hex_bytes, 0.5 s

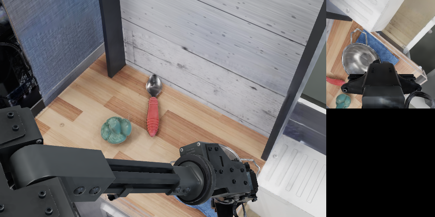R 80 572 252, 0 95 30, 3 30 -95, 6. Camera 614, 0 81 59, 100 0 0

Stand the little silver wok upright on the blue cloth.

8008047FB800800800FFF
